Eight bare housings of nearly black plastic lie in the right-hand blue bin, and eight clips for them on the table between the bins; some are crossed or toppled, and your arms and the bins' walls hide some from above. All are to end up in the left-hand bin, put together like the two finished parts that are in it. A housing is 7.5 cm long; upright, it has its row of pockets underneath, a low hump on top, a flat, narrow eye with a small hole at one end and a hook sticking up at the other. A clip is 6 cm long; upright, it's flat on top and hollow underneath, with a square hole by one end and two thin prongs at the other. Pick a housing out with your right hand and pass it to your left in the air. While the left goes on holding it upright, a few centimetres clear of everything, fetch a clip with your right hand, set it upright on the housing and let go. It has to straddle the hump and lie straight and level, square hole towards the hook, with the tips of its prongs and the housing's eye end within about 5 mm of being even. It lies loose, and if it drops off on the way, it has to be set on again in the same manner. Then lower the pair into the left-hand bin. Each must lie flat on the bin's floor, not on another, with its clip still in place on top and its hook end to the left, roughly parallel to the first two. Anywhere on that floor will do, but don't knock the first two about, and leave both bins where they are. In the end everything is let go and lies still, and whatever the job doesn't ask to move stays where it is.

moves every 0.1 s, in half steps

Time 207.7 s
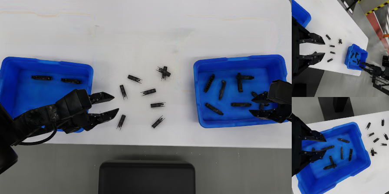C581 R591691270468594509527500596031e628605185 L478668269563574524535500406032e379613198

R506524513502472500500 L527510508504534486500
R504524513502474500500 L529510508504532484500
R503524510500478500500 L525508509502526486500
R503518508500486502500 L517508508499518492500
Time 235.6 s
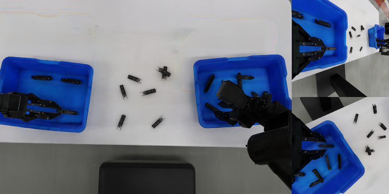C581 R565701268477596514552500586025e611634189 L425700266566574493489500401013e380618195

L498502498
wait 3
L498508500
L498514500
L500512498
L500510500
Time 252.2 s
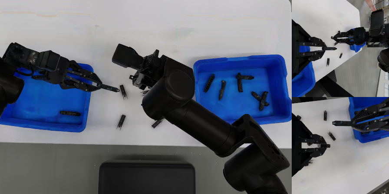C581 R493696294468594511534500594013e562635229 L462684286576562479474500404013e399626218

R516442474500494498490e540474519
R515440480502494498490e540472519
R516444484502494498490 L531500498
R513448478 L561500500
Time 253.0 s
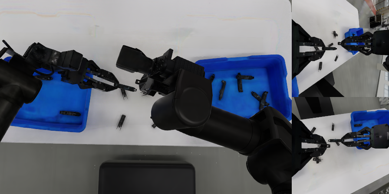C581 R499675286469595510529500596013e572628233 L478684286576562480474500403013e403628220

R507464477 L563498498
R508472483 L549498498
R506482487500498500490 L534498501
R497504494 L516498500
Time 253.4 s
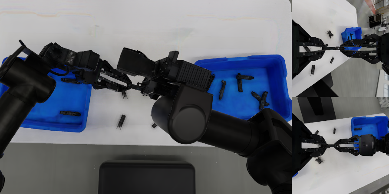C581 R500670283469595509527499596013e572629232 L487684286576561479474500404013e406629222

R494516499 L504500501
R490520499
R490516501e500498502
R492516501e501494504
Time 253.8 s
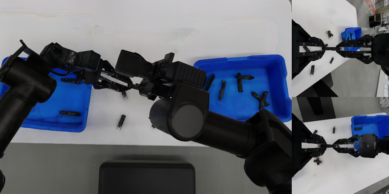C581 R499674283469595509526500596013e571630231 L487684286576561479474500404013e406629222

R496510501
R494512501
R494512499
R494506497
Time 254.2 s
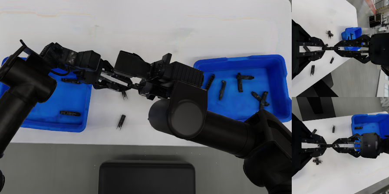C581 R498676283469595509526499596013e570631231 L487684286576562479474500404013e406629222

R498502498
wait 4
R494504501
R490510501498502502490
R494508499
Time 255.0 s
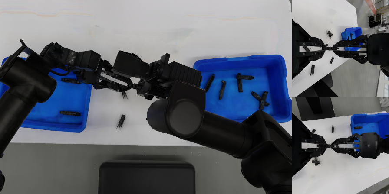C581 R497677283468594509527500596013e569631231 L487684286576561479474500404013e406629222

R496508499
R496508501
R496508499
R498506500e503494504
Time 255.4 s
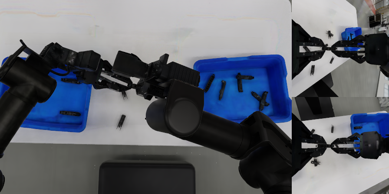C581 R497678283468594508527501596013e569632230 L487684286576561479474500404013e406629222

R498506500e503494504
R502504502
R502504500
R502506500
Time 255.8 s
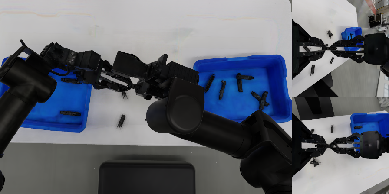C581 R496679283468594508527501596013e569632231 L487684286576562479474500404013e406629222

R502504500
hold
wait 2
R500502500500500500522
R500502500500500500522
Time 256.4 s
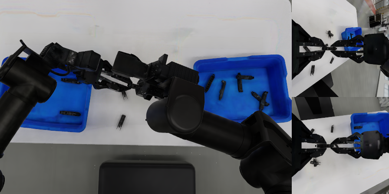C581 R496680283468594508527501596021e569632230 L487684286576562479474500404013e406629222

R500500500500500498519
R500498500500500500508
hold
hold
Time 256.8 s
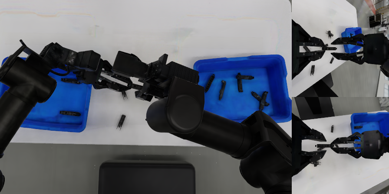C581 R496680284468594508527501596034e569632230 L487684286576562479474500404013e406629222

hold
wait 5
R504490499
R508478497
R512462500
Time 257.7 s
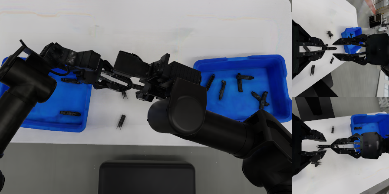C581 R497677283468594508527501596034e571631231 L487684286576562479474500404013e405629222

R514454500
R534482501503486496500 L472500500502498502490
R554510503501470492500 L443498501501496506490
R566524503499466492500 L427500502501494508490
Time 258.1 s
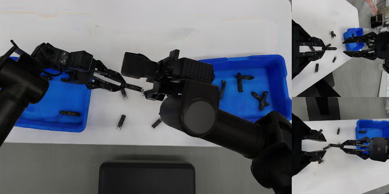C581 R505674282471595504513500599034e577630230 L480684286575564481475500403013e402627220

R562522502499466492500 L431500501501494506490
R562520502499466492500e567468495 L432500499501494506490
R564518504501466492500e569456499 L430500499501494508490
R569510509505466491500 L432500499501494508490
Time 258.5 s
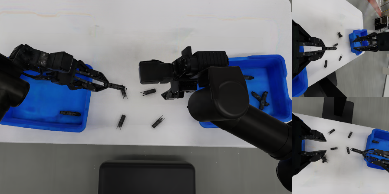C581 R517679282476597496487500599034e589625228 L466683286572568485479500402013e395624216

R564512504503466490500 L429500501501494508490
R564514504501466490500 L429500501501494506490
R564514504503466492500e545460494 L429500501501494506490
R566516505503466492500e545458494 L427502500501494508490
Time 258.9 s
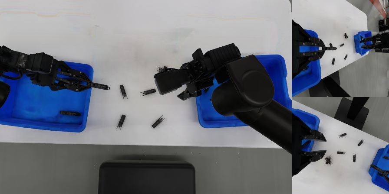C581 R527681282481598493464500593034e597621226 L454683286570571488482501402013e391621213

R570514505505466491500 L429500501501494508490
R566514505505466491500 L429500501501494508490
R564514504505466493500 L427500500501494508490
R564514506505466493500 L429504501499494508490
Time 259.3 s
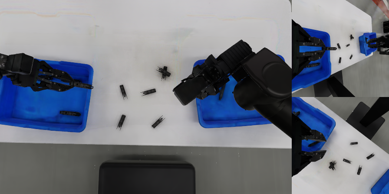C581 R540684282489599492441500581034e604615223 L440682287566574491485501401013e387617210

R566514505505466493500 L431506501499494506490
R564514504505466493500e523470493 L445520501501496506490
R566516505507466493500e521472495 L455532502501496506490
R566522505507466495500 L472548498
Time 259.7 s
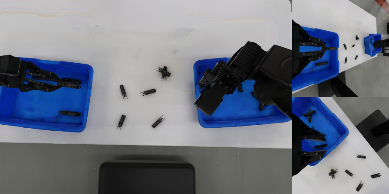C581 R554688283495600495420499560034e608610222 L429686287563577493488501401013e387617210

R566528505507466495500 L482556498
R560532504507470495500 L490562497
R552530503504474497500 L494558497
R542526502504480497500 L496548497
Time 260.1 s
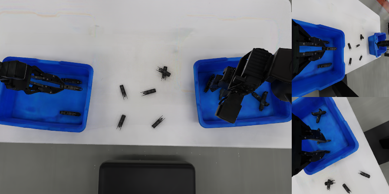C581 R565694283499600498409499541034e610609220 L427697287563577493488501401013e390621212

R526512503502490498500 L496528497
R514512502502494498500 L496512499
R512518504502494498500 L496504499
R512520500500492500500
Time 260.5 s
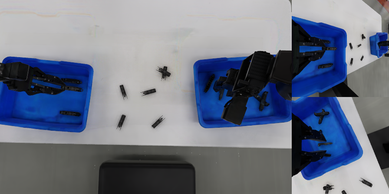C581 R569697284500600500407500536034e610609220 L427699287563577493489500401013e392622213

R510518499500494500500
R508516501502496500500
R506514501500494500500
R508514499
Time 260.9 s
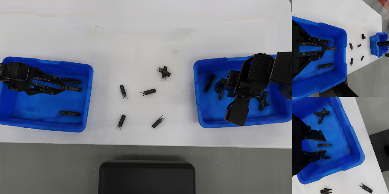C581 R570700283500600500405500532034e610610220 L427699287563577493489500401013e392622213

R508514501502496498500
R506508501
R502504498
hold
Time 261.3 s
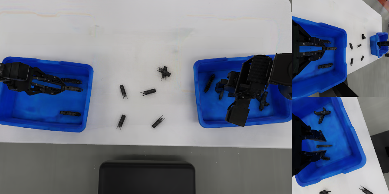C581 R571702284500600501405500531034e610610221 L427699287563577493489501401013e392623213

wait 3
R498518500 L498518500
R498534500 L498536502
R499538496 L500536502
R500530498 L499526504
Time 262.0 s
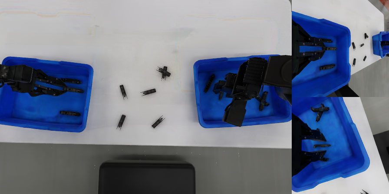C581 R571706284500600502405500531034e608612221 L427705287563577493488500401013e395625215

R500520500 L499516504500498500509
R500514498 L502512502
R500506498 L500506502501500504500
L502502502501500508500
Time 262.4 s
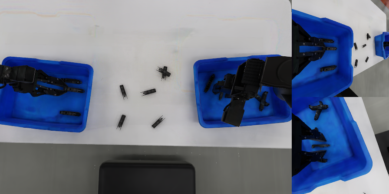C581 R571709284500600502405500531034e607613222 L426707287561579494490500401014e396625216

R498502500498498500466 L502498500502500514500
R498502500498498500466 L502500498501502520500
R500498502500500500475 L503502494503502527500
R504500499500500500488 L506502497504502529500
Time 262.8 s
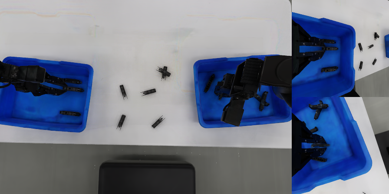C581 R571709284500600501405500530014e607613222 L425708288547588496491500400014e391622212

R502500498500500500487 L507502495504504531500
R500500500500500500487 L509502495502502531500
L508500497502502531500
L508500499504502531500
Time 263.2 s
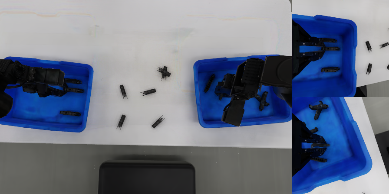C581 R571709284500600501405500530014e607613222 L425709287525597498490500400014e388620210

L508500499505502527500
L508500499503502523500
L508500499500502516500
L508498499501502510500
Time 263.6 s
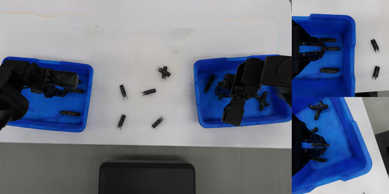C581 R571709284500600501405500530014e607613222 L425709287511599499490500401014e389620212

L504498501501500504514
L504498501
hold
L502500500500500500493
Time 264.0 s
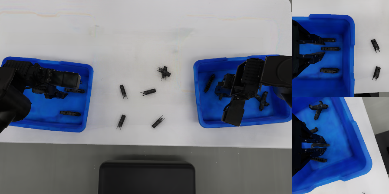C581 R571709284500600501405500530014e607613222 L426709287509600500490500401026e390620212

L502500500500500500490
L502500500500500500492
hold
hold
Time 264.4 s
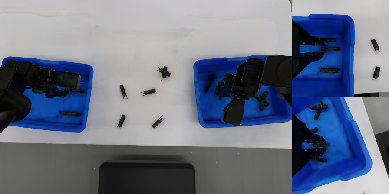C581 R571709284500600501405500530014e607612222 L426709287509600499490500401017e390620212

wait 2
R498484500 L500490500
R496468499 L500480500
R492458501504494503490 L496470501
R486458502505490505490 L496464501
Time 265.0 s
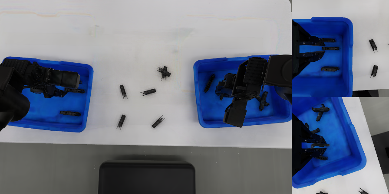C581 R570704283499600501404499528014e609611221 L426705287509600499489500401017e388619212

R476458499505486507490 L498454502
R470458498507484507490 L500450502
R464458497507480509490 L522450503511514495514
R462460495507478509490 L546454502519526492514
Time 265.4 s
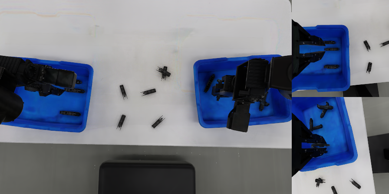C581 R563697282494600504401493515014e611608220 L428695288510599504483506402024e386615210

R462460497507478509490 L557458495521532491511
R462462495507478509490 L559462494522532489500
R460464497507478509490 L557462495520530487500
R460466495505478509490 L557460495520532487500
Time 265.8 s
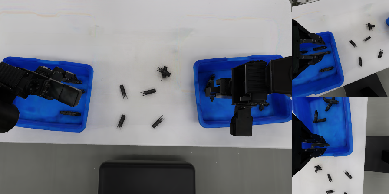C581 R555690280486599507401486499014e611606221 L441687287521596516463523410031e382612206

R460472495505478511490 L555464495520532485500
R458480496505478511490 L555468495518530484500e492500483
R460484495505478511490 L553478495516530484500e497506490
R458484494505478511490 L557482495517530482500
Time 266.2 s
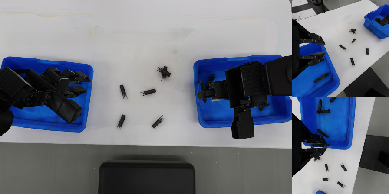C581 R547687278478597506404479483014e610606222 L453681287537590522447540425031e381612204

R460482495505478511490 L553486497515530482500
R458482494503478510490 L553486497515530480500
R458484496503478510490e482512514 L553486499513530480500
R460486497503478510490e480512513 L551486499511530479500
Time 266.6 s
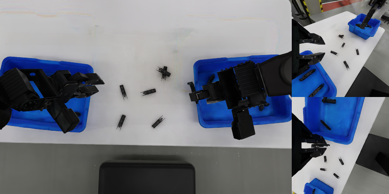C581 R540684277471596504409474469014e607606225 L464678285552582521440554441031e382613205

R459486492500478512490 L552484503511530477500
R461486493500478512490 L550486501509528479500
R460484497501480510490 L552484501507528479500
R460484497501480510490 L554484501507530477500
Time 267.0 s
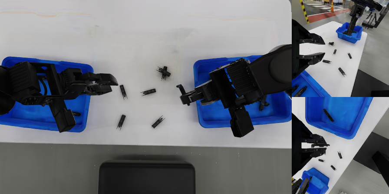C581 R531682275462593498418466454014e603608228 L477674285571570511439569461031e389618213

R458484494500478512490 L552484503505530476500
R460484495500478512490e483482522 L550486503503528476500
R458486494499478510490e483476522 L552484505503528476500
R464486495499478508490 L552486503501528476500
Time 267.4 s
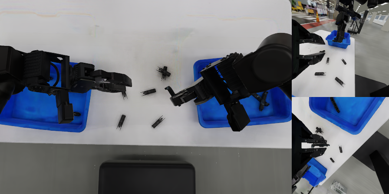C581 R524679274456590492428460443014e599606232 L487671284582557498444579475031e400622223

R461486491499478510490 L552484503499528476500
R465486493499480510490 L548484504497526477500
R474488497499488506490e490470515 L529488508498516486500
R490494501e503462510 L523492511499502494500
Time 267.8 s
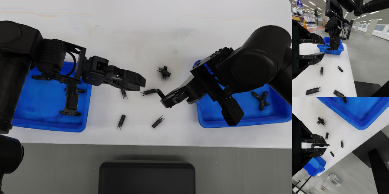C581 R516677272452586484439454435014e595604235 L498668284588544482454587484031e421619239

R508500503 L514512502
R506500501 L523518491
L521512491e496496499
Re504478503 L517508492e494490503
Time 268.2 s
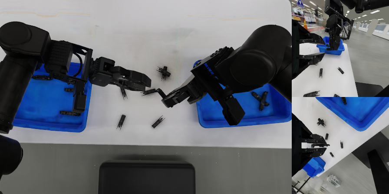C581 R516677272452586484439455435014e595601236 L502670283588544482453587484031e421619238

Re506474503 L509510493
R506502503 L511508495
R500500500 L512506498
L513508496
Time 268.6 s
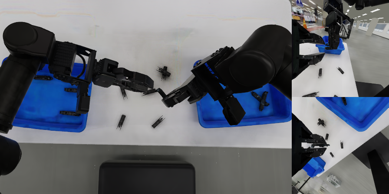C581 R517677272453587484439455435014e596598236 L504672283588545482453587485031e421618239

L511506495
Re502480502 L504502497e497490504
Re502482502 Le497488506
R504500501 L496502501
